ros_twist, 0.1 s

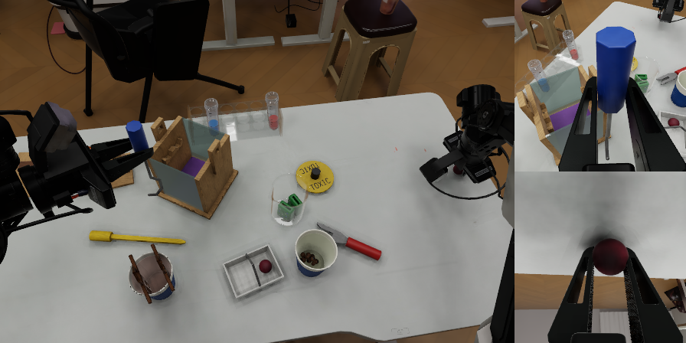R 439 -532 16, 14 -34 -93, 98 21 7, 22. L 393 129 295, 48 -86 -19, -88 -48 0, 20. Camera 74 13 688, 54 -9 -84, -16 -99 0

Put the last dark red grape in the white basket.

right_twist: {linear: {x: -0.032, y: 0.143, z: 0.152}, angular: {x: 0.28, y: -0.21, z: 0.08}}
right_gripper: {position: 0.018}
left_twist: {linear: {x: 0.000, y: 0.000, z: 0.000}, angular: {x: 0.00, y: 0.00, z: 0.00}}
left_gripper: {position: 0.000}
